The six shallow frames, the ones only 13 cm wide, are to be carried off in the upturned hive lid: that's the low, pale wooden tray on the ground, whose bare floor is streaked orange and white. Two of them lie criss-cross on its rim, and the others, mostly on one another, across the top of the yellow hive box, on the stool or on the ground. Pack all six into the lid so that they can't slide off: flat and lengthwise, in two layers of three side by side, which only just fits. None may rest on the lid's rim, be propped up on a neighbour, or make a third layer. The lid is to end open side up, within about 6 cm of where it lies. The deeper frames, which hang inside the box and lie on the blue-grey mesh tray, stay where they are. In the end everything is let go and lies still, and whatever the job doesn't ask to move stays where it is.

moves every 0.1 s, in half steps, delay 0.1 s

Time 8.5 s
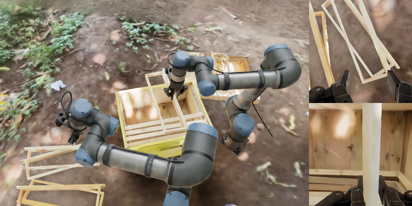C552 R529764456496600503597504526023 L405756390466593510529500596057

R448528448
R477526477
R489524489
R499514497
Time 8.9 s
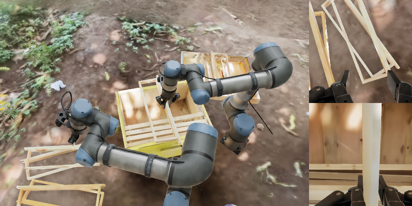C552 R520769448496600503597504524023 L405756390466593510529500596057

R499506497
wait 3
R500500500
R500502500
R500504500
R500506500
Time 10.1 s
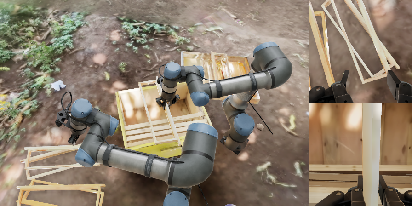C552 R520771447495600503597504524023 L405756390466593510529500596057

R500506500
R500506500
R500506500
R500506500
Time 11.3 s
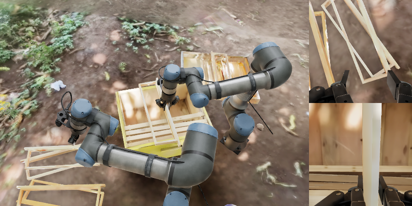C552 R520774447495600503597504524023 L405756390466593510529500596057

R502506501
R502506501
R500508500
R500506500
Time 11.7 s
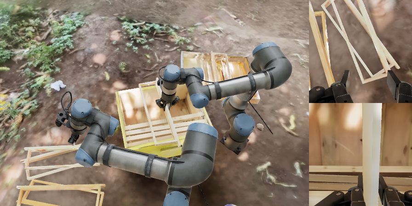C552 R520775447495600503597504524023 L405756390466593510529500596057

R500500500
hold
hold
hold
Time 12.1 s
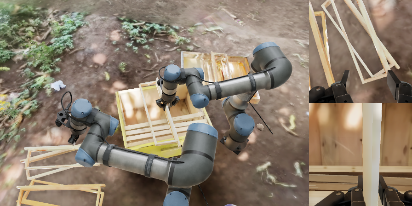C552 R520775447495600503597504524023 L405756390466593510529500596057

hold
R498500499500500500514
R498500499500500500514
R498476499500500500514
R497452501500500500506
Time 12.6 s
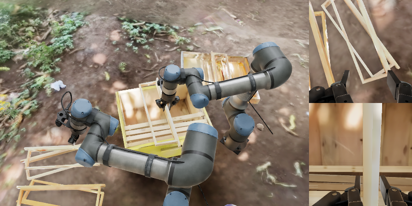C552 R520774447495600503597504524034 L405756390466593510529500596057

R522432529500502500500
R546428556500504500500
R577450591499506502519
R587476606497508501519
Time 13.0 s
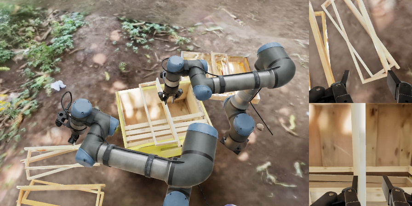C552 R525763454495600503597504523038 L405756390466593510529500596057

R600502618498508499517
R598508617498508499505
R599512616498508499500
R599514616497508501500
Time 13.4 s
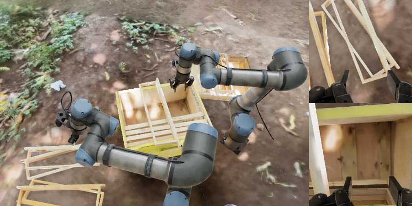C552 R542762475495600502598504518056 L405756390466593510529500596057

R597514615498508499500
R597516615500506500500
R598516613498506499500
R600520614497506501500
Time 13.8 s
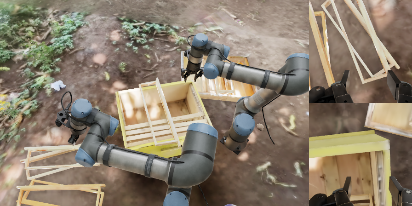C552 R557764493495600502599504514056 L405756390466593510529500596057

R599526611496512500500
R596532612496518500500
R597542610496518498500
R594544611496514498500
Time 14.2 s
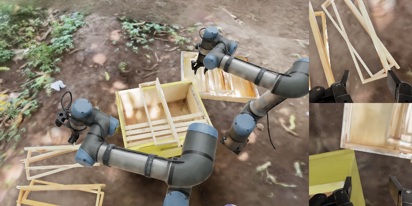C552 R578770517495600500600505505056 L405756390466593510529500596057

R595546610498510499500
R593546609497510501500
R593550609497508501500
R593550609497506501500
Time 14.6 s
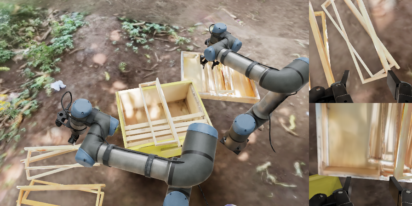C552 R595778537496600499600504498056 L405756390466593510529500596057

R593554609
R591556608500504500500
R586564604
R586568599498504499500
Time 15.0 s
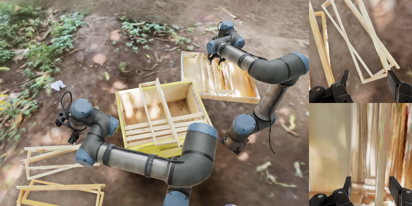C552 R610786554495600499600505496056 L405756390466593510529500596057

R565570573
R543568548
R516542520
R508520506
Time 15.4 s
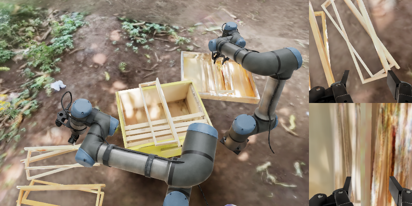C552 R622799569495600498600504494056 L405756390466593510529500596057

hold
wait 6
R489532500
R480562500
R480576502500502500500
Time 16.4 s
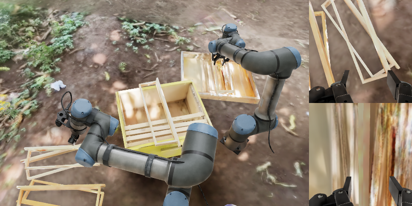C552 R622804570496600498600504494056 L405756390466593510529500596057

R490566502
R497552501
R498542499
R498530499500500500488
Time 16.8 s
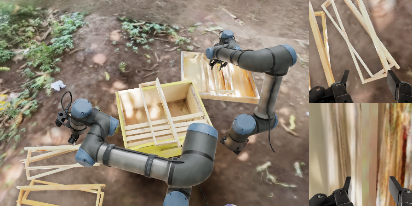C552 R620815570496600498600504493056 L405756390466593510529500596057

R497524501500500500488
R497514501500500500460
R497508501500500500460
R498502499500500500460
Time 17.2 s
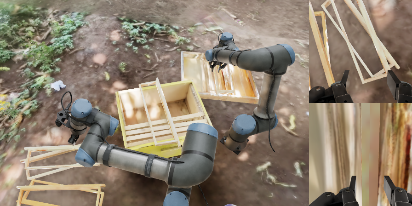C552 R620819570496600498600504493034 L405756390466593510529500596057

R497502501500500500474
R500502500500500500477
R500502500500500500477
R500502500500500500477
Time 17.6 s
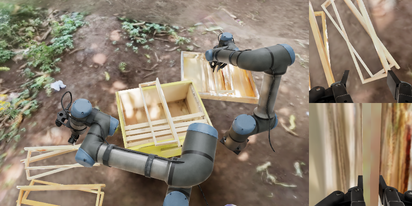C552 R620819570495600498600504493023 L405756390466593510529500596057

hold
R497482501
R497462501
R499430497500512500490
R500416496500524500490
R501428492498542499490
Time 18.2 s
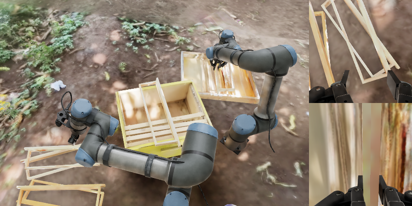C552 R620812569496600497599504489023 L405756390466593510529500596057

R501450492498552499490
R501470487499558497490
R501474487501558498490
R502482486499558497490
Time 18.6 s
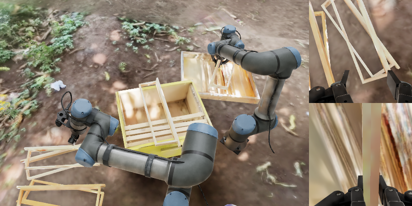C552 R621803567496600497591503458023 L405756390466593510529500596057

R502484486498558499490
R502486486498560499490
R502486486498558499490
R503488484498558499490
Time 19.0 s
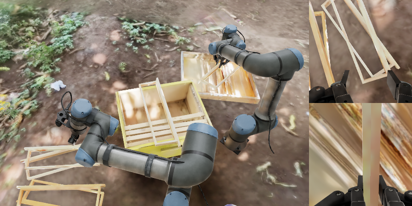C552 R621800564496600498569501427023 L405756390466593510529500596057

R503488484498558499490
R501490483498560499490
R501490483498560499490
R499492476498558499490
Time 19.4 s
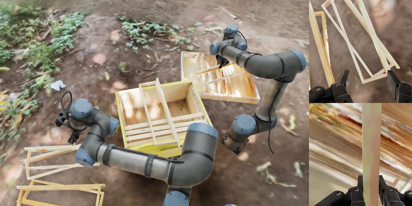C552 R622799561496600498537499407023 L405756390466593510529500596057

R500494470499558497490
R499506441497554497490
R500518418499552497490
R499542430500532500490
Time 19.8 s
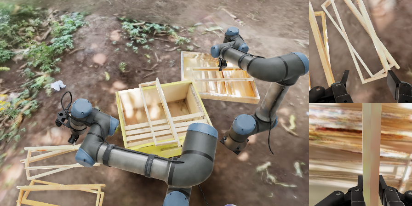C552 R622798556497600498505498400023 L405756390466593510529500596057

R498558462500516500490
R498544490
R497518497
hold
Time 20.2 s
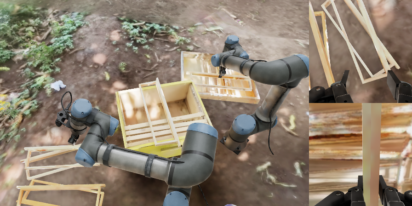C552 R622807546497600497490497401023 L405756390466593510529500596057

hold
R501528503502502501490
R505560504
R504576502
R502568501
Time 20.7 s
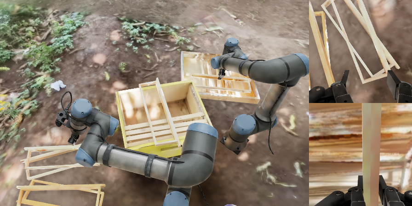C552 R623812546497600498490498401023 L405756390466593510529500596057

R498554499
R498548499
R498536499
R498530499
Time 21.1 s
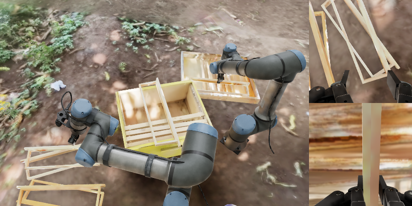C552 R623823546497600498490498401023 L405756390466593510529500596057

R498522499
R497520501
R497512501
R498506499
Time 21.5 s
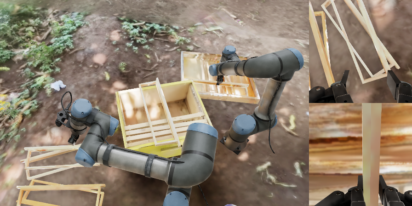C552 R623827546497600498490498401023 L405756390466593510529500596057

hold
hold
hold
hold
R499500502500500500514 L477524512502494494500
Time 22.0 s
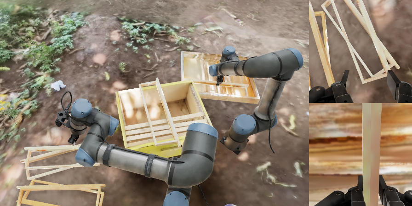C552 R623828546497600498490497401023 L405756390466593510529500596057

R499498502500500500514 L453546524504488491500
R500476500500500500514 L425574540505482483500
R500454500500500500506 L415584547507480479500
R486414487500492500500 L407596550506478476500
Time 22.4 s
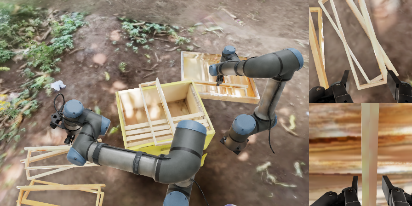C552 R623826546497600498490497401037 L396764395472595510521496598057

R470392472501482503500 L408596548505478478500
R446384449501466503519 L408596548503478477500
R432394434504456502519 L410596549504476476500
R420404423504450502517 L419602544503478477500
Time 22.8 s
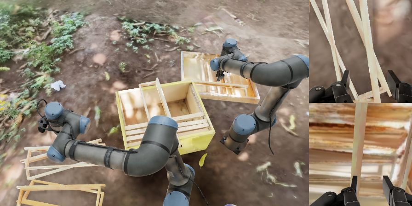C552 R616807540496600498503498400045 L379782403485598510505491599057

R421406419504448502505 L427606539502480479500
R418412416502448501500 L455596524501488487500
R417412415504446500500 L474582515500492494500
R416414417504446500500 L494546504
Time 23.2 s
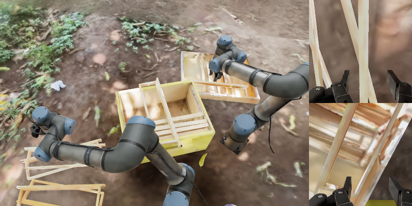C552 R601791525496600498536500407056 L367799409494599510493489599057

R415416414504446502500 L499524502
R413418413504448502500 L504504502
R411422412504448502500 L502502501
R409426412504450500500 L501502503
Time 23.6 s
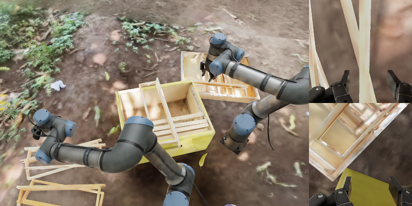C552 R585775509496600499565502424056 L367804409494599510492489599057

R408432409504452500500
R403442405506450500500
R399452405508448501500
R394460405506448500500
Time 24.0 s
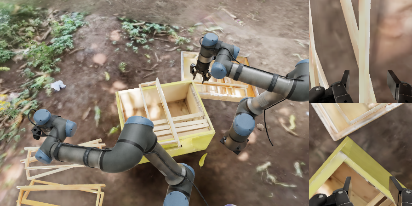C552 R568764492496600501586504448056 L367804410494599510492489599057

R394464405506448500500
R394468405505450498500
R393470403505450498500
R393472405503452497500
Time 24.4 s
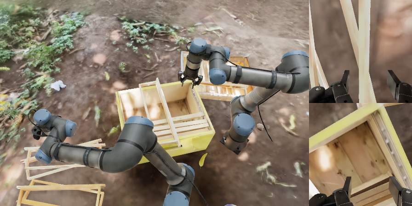C552 R549757474495600504598506479056 L367804410495599510492490599057

R393474405503452499500
R393482405503452497500
R394490405505452498500
R419514429503464497500
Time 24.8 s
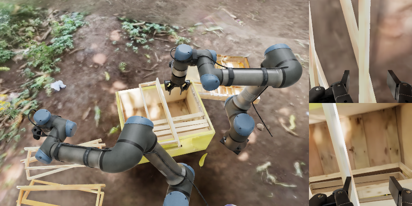C552 R529753456495600504599505510056 L367804410495599510492490599057

R444532452503476499500
R475528481500490500500
R489514489
hold
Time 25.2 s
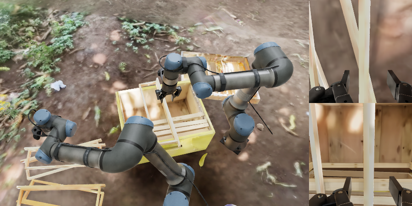C552 R520757448495600505597504524056 L367804410495599510492490599057

hold
hold
R501532498501500498500 L499530502
R502564494503498497500 L498562504498502499500
R502578496 L501578503
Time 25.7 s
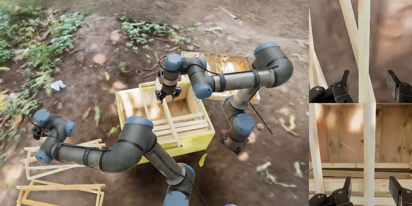C552 R520760448495600505597504524056 L366806410494599510492489599057

R501568498 L502568501
R499550502 L503550499
R502542501 L503540499
R500528500500500500488 L503530499500500500488
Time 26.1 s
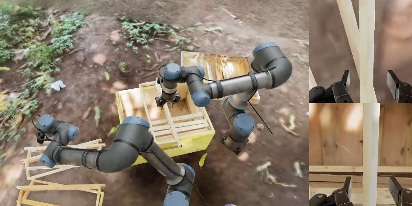C552 R520771447496600506597503525056 L366818411495599510493490599057

R502524501500500500488 L503526499500500500488
R499512502500500500460 L503516499498500499460
R499508502500500500460 L503508499499500497460
R499502502500500500460 L503502499498500499460
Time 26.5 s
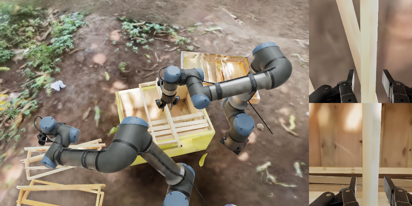C552 R520775447496600506597503525034 L367821411495599509493490599036

R500502500500500500474 L501500498500500500473
R500502500500500500477 L499500497500500500478
R500502500500500500477 L501500498500500500478
R500502500500500500477 L501500498500500500478
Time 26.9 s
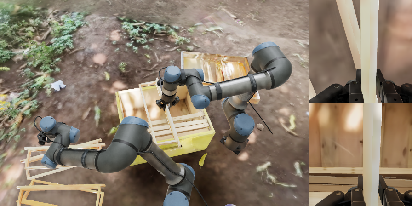C552 R520775447495600506597503525023 L367822411495599509493491599023

hold
hold
hold
R500480500 L501480498
R500460500 L501458498
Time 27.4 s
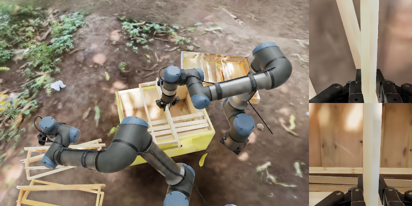C552 R520775447495600506597503525023 L367821410495599509493491599023

R517434527498510499490 L502414501
R533428551497518501490 L501384503
R560442590497532501490 L511358505499506502490
R573462609499540502490 L523352508499510502490
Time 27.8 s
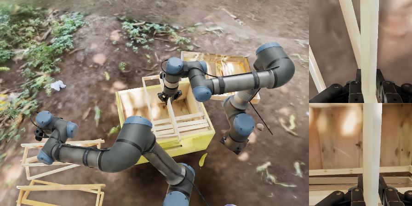C552 R524764453496600505598503518023 L368806410495600509493491599023

R584480625497546501490 L542352513499520502490
R584486625497546503490 L554358516501524503490
R587492624497544503490 L576370521498534504490
R587494624497544501490 L589378525498538506490
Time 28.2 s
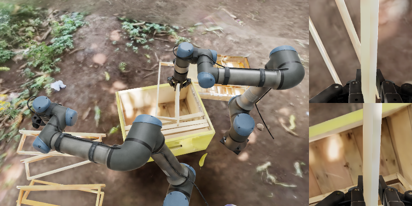C552 R538760475496600505599504490023 L376781412496600509506491599023

R587496624497544501490 L607396530498544506490
R586498625497546501490 L615406531498546506490
R584498625497546503490 L629426533498548504490
R582498624495546502490 L636436533497550503490
